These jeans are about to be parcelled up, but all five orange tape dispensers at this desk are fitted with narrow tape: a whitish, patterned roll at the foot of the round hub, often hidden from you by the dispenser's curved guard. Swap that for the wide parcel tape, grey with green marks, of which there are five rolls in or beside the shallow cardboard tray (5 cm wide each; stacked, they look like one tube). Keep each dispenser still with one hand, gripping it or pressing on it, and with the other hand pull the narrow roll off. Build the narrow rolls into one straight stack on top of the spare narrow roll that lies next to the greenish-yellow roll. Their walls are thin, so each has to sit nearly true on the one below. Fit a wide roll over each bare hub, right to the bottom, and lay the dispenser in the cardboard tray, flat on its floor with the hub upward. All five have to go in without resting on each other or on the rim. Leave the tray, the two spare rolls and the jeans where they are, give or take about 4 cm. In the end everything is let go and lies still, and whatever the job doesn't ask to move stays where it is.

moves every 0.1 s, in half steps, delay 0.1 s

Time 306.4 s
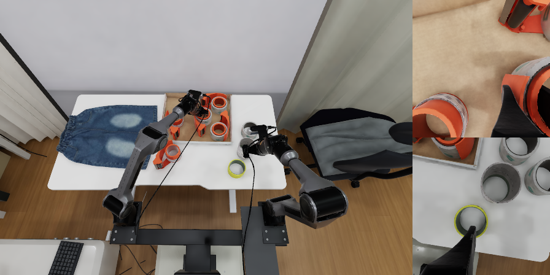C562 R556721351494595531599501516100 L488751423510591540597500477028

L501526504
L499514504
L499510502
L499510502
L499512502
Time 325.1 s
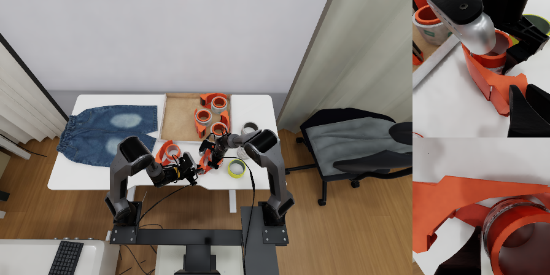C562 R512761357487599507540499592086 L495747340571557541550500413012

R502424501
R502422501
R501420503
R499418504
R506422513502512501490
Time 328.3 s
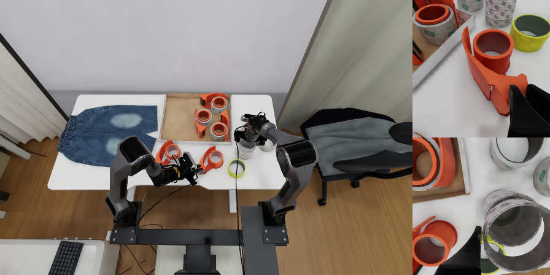C562 R551735369503599514599500483086 L495747340571557541550500413012

hold
R501506503
R503512503
R505512504
R505514504
R504514506
R503512503
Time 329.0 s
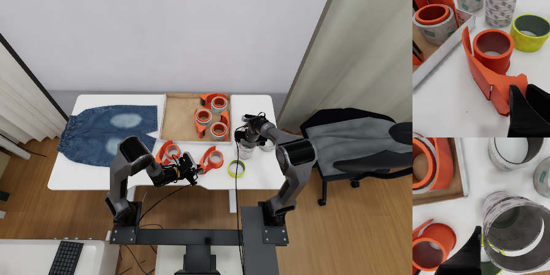C562 R552737369503599514598500482086 L495747340571557541550500413012

R501510503
R502508501
R500506500
R500504500
hold
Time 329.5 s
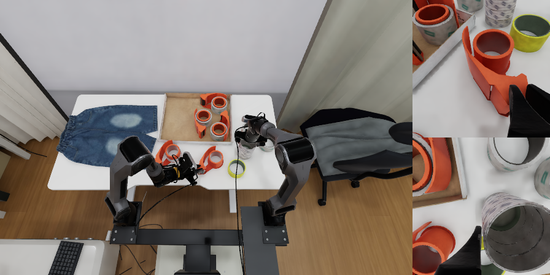C562 R552739370503599514598500482086 L495747340571557541550500413012

hold
hold
hold
R500500500500498500515
R500500500500498500515
R500500500500498500512
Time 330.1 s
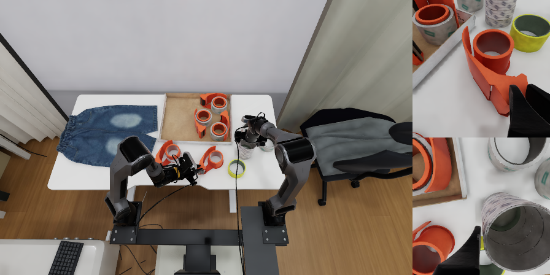C562 R552739370503599514598500483093 L495747340571557541550500413012

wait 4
R500498500
R500496500
R500486500
R498478499
R499458497
R498440499
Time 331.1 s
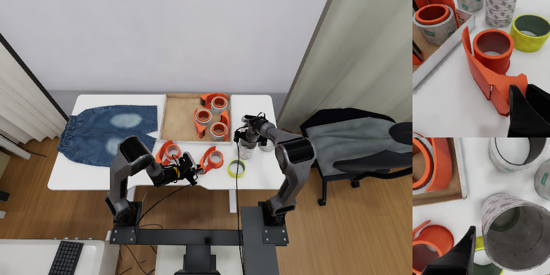C562 R552738370503599514599499484100 L495747340571557541550500413012

R498434523504500501500
R497438544506498502500
R503458584509492503500
R511478617510488502500
R525524624502484501500
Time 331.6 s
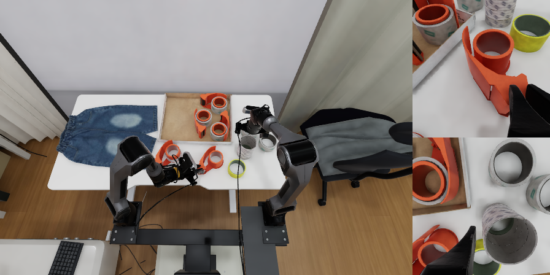C562 R553728379502598518599500486100 L495747340571557541550500413012

R536560617494482498500
R537580586488484498500
R534582559487486500500
R522560534489490500500
R513540522491494501500
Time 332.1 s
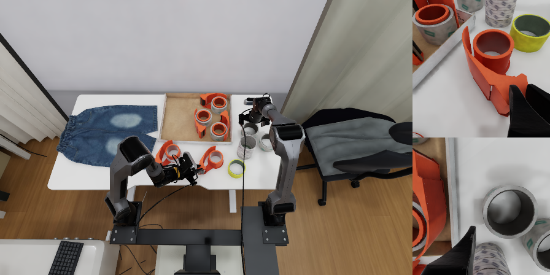C562 R560743399501599514600499497100 L495747340571557541550500413012

R504516512
R499500508
R497494503
R497492503
R497492503
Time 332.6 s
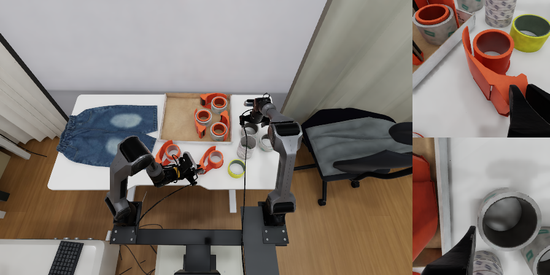C562 R562747400501599512600499500100 L495747340571557541550500413012

R497492503
R497494501
R498496499
hold
hold
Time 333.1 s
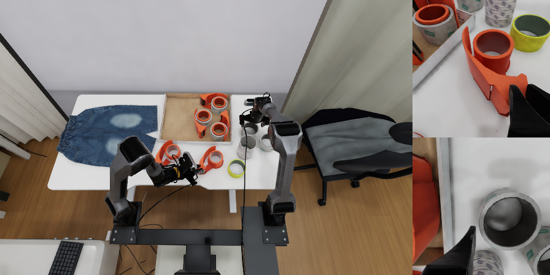C562 R561747401501599511600499499100 L495747340571557541550500413012

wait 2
R500512500
R500526500
R500532500
R501536498
R501534498
R501532498
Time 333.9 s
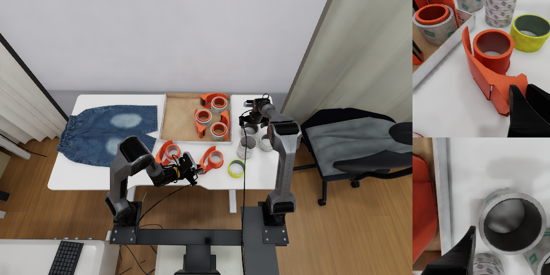C562 R561750401501599511600499499100 L495747340571557541550500413012

R501532498
R501532498
R499532497
R499524497
R499524496
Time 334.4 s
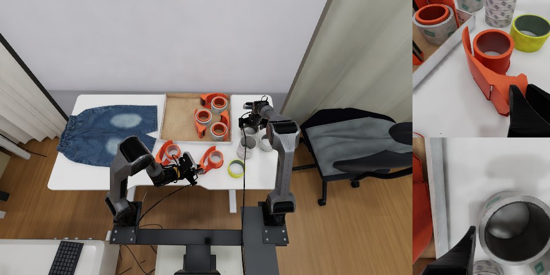C562 R561754401501599511600499499100 L495747340571557541550500413012

R499524496
R501528498
R501526498
R499520496
R499512496
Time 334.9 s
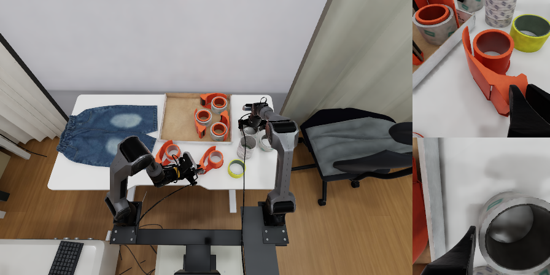C562 R561758401501599511600499499100 L495747340571557541550500413012

R501510498
R501508498
R499508497
R499508496
R499506496
hold
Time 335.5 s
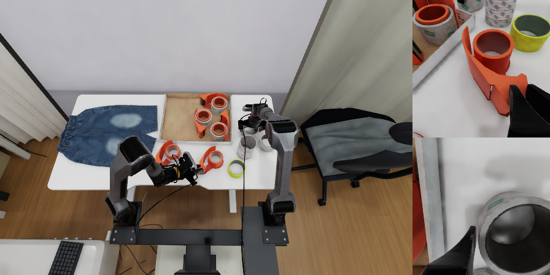C562 R561759400501599511600499499100 L495747340571557541550500413012

hold
hold
hold
R500500500502500501471
R500500500502500501471
R500500500500500500479
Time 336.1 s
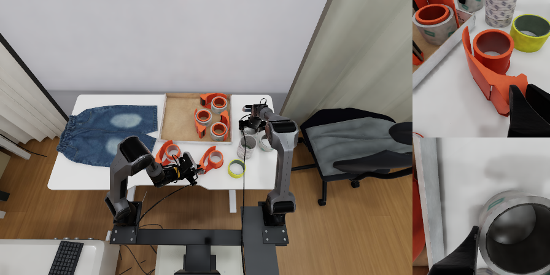C562 R561759400501599511600499499093 L495747340571557541550500413012

R499500502500500500479
R499500502500500500478
R500482500
R500466500
R493440506506498500490
R488414515512496502490
R457394512519486505490
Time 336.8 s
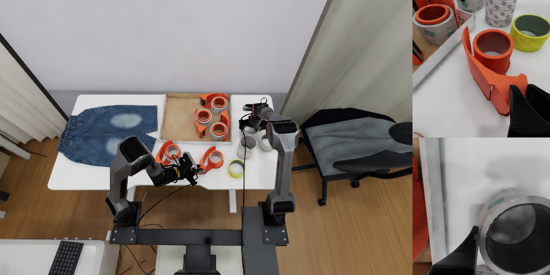C562 R561755400500599512600500499093 L495747340571557541550500413012

R430386504523478506490
R397392479524466509490
R376402461524458509490
R371420438524454511490
R373432424521452512490
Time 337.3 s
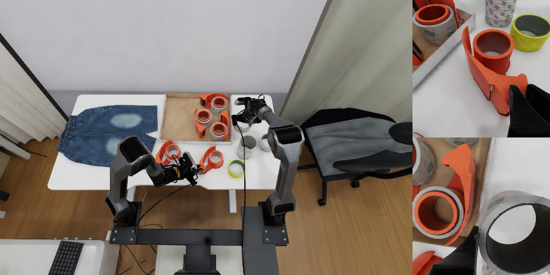C562 R548738398493597524599503514093 L495747340571557541550500413012

R384450404517452511490
R393462391516452510490
R414484381510454508490
R428498378507458505490
R451512390501464503490
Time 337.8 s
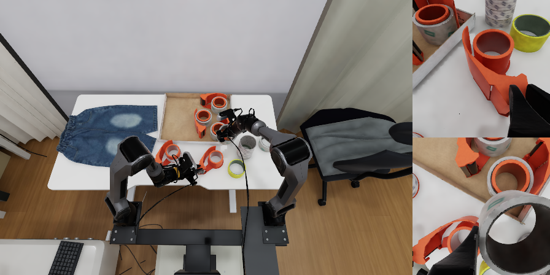C562 R526730377478594527588508546093 L495747340571557541550500413012

R467518405500472500490
R477522436500478500490
R479524458502484501490
R480518480504490501490
R481514493506492502490
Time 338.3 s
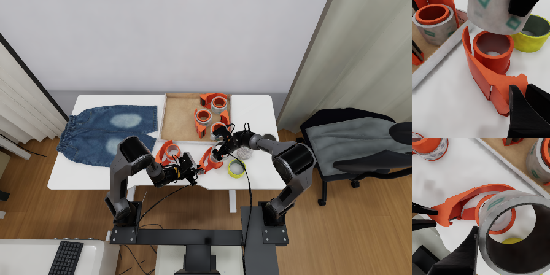C562 R519736357474594520577509563093 L495747340571557541550500413012

R484510498504494501490
R485508499
R490504498
R492500499
R493498502
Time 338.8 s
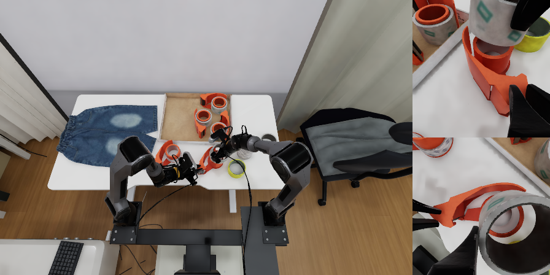C562 R517739356473594520576508565093 L495747340571557541550500413012

R493496502
R495496502
R495496502
R495496502
R495496502
R497496503
R499498504
R499498504
R499498504
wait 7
R499502496
R501504492
R500506489
R501508485
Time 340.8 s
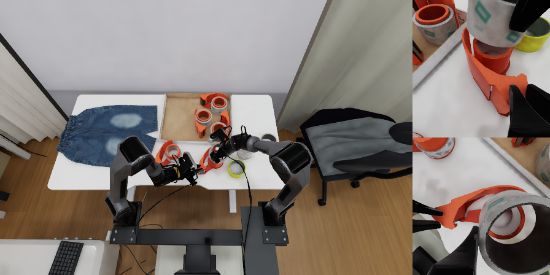C562 R516739356472594521575508565093 L495747340571557541550500413012

R503514486
R504520489
R503524491
R503528491
R502528490
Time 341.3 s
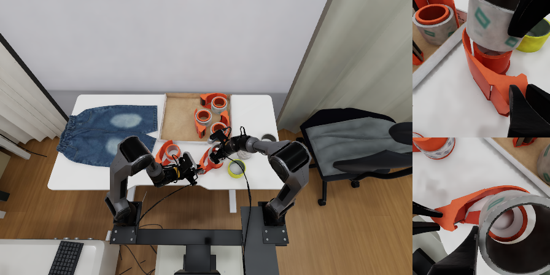C562 R516741356471593522575508565093 L495747340571557541550500413012

R499524491
R499522491
R498520493
R500516494497500497490
R499512496496500494490
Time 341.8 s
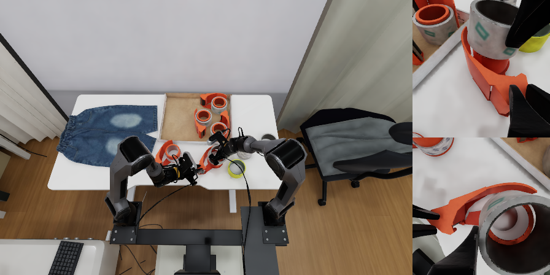C562 R515744356472594521575508565093 L495747340571557541550500413012

R499510497493500489490
R496508499492500486490
R499508496489500483490
R502508494490500481490
R502508494490500481490
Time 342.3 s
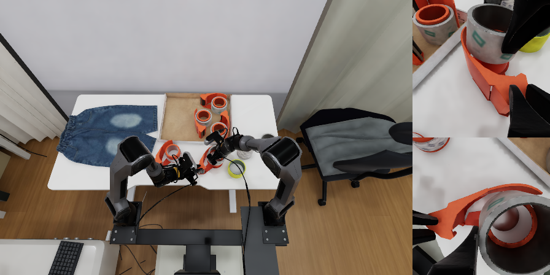C562 R514746356478596518576506565093 L495747340571557541550500413012

R502508494490500481490
R504506495492500486490
R507504494495500492490
R507502494496500494490
R507502494
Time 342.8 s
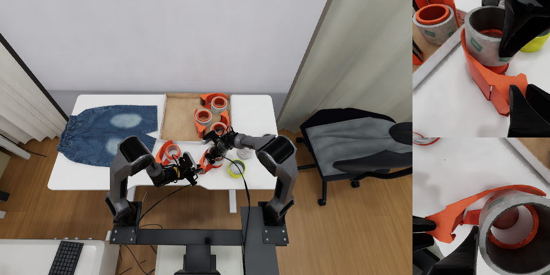C562 R513746357485598514576502565093 L495747340571557541550500413012

R507502492
R507502494
R507502494
R504502495
R504502495
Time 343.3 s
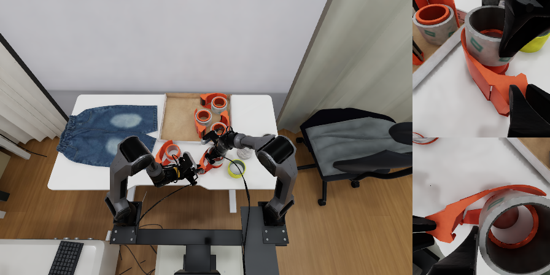C562 R513746356486598514576502565093 L495747340571557541550500413012

R503502497
R503502497
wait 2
R500508500498500495490
R497512501493500489490
R497526503494500487490
R497536503495500490490
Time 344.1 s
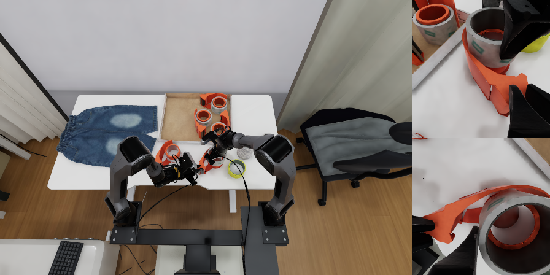C562 R513747356488599512576501565093 L495747340571557541550500413012

R497546503
R496548505
R493542506
R493534508
R493520508
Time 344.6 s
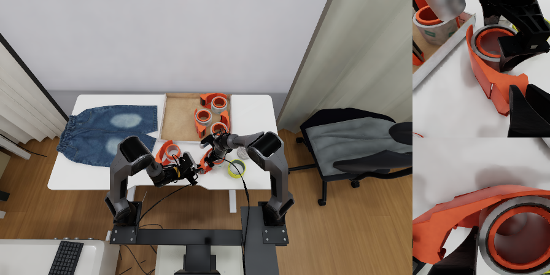C562 R514756355495600508576499565093 L495747340571557541550500413012

R493508506504502506490
R493504506
R493504506
R494504504
R494504504
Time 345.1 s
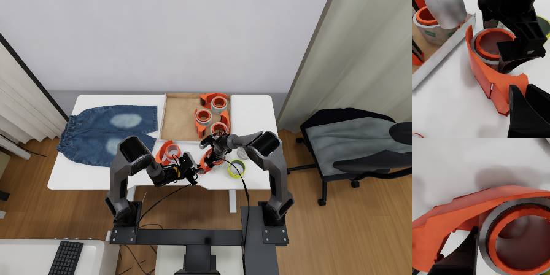C562 R514758356495599509576498565093 L495747340571557541550500413012

R495504502501500503514
R495502502501500503508
R497502503502500501507
hold
R503500497
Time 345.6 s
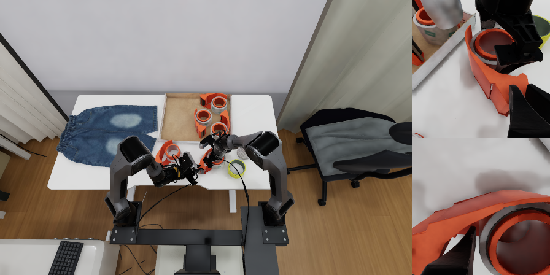C562 R513758357493599510576499565100 L495747340571557541550500413012

R503500497
R503498497
R503496497
R503480497
R503464497
R501436498
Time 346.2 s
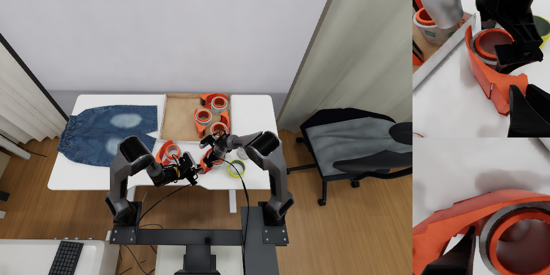C562 R513757356493599510576499565100 L495747340571557541550500413012

R497414501
R509396516508504507500
R519388528512510513500
R554386533518520515500 L500480500
R584390533518528515500 L500460500
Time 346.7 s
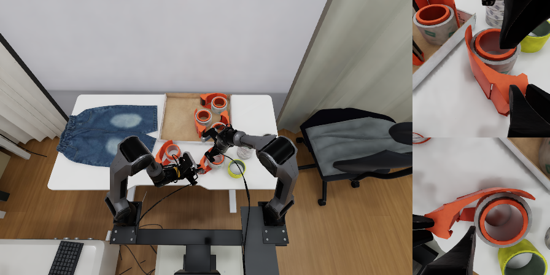C562 R516740359491599514579499562100 L495747340571557541550500413012

R613400516519534513500 L515448501496500499500
R625412501517536511500 L533436508494500493500
R633428479514536507500 L579436516486500493525
R636438465512538507500 L621434525477500492525
R628460447511538506500 L640450532471492502514
